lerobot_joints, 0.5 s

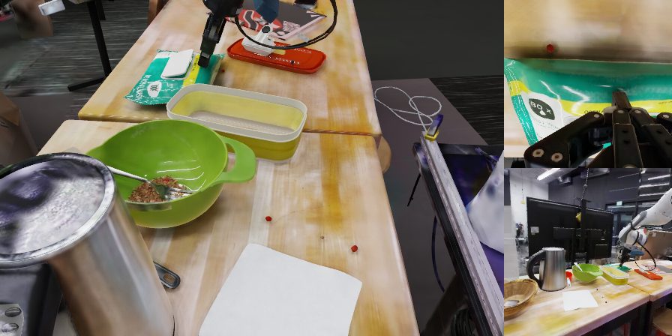R joints 3 8 -25 -121 22 146 -36, 605 -217 62, 35 1 -94, 2 100 1, 0. Camera 456 563 439, 5 -76 -65, -100 -6 0
{"j1.pos": 3.2, "j2.pos": 8.0, "j3.pos": -24.8, "j4.pos": -121.4, "j5.pos": 21.6, "j6.pos": 146.4, "j7.pos": -36.1, "grip.pos": 0}

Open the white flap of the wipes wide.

{"j1.pos": 3.6, "j2.pos": 7.9, "j3.pos": -25.0, "j4.pos": -122.5, "j5.pos": 22.4, "j6.pos": 148.5, "j7.pos": -37.5, "grip.pos": 0}
